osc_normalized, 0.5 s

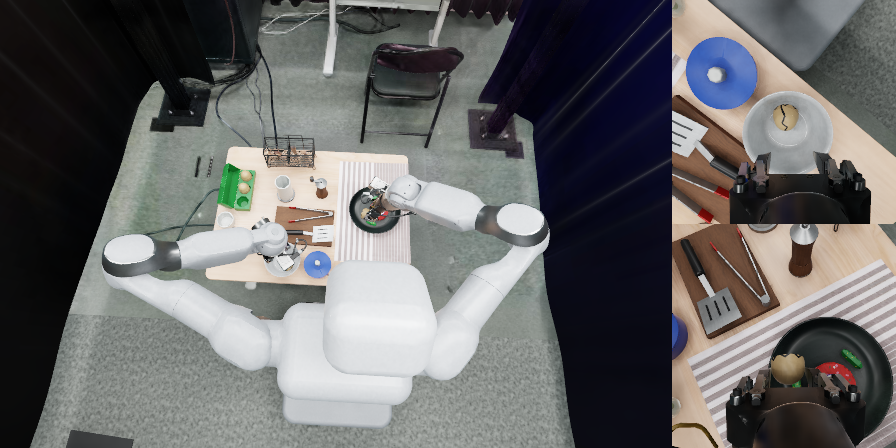R 491 -75 112, 11 30 -95, 89 -46 -4, 43. L 318 249 101, 11 9 -99, -64 76 -1, 54. Camera -21 28 1351, 35 1 -94, 5 -100 1

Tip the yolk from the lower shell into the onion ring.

[-0.149, 0.316, -0.007, 0.066, 0.005, -0.038, 0.16, 0.271, 0.236, 0.059, 0.011, -0.002, 0.209, -0.11]
